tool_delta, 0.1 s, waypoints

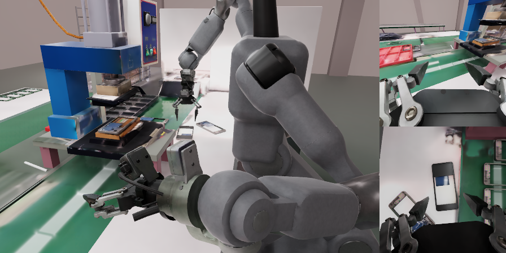R -13 453 1226, -3 93 -38, -100 0 7, 87. L -169 308 448, -79 27 55, 57 2 82, 88. Camera 511, 0 37 93, 100 -1 0

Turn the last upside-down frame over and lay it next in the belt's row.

R479501497499508500501
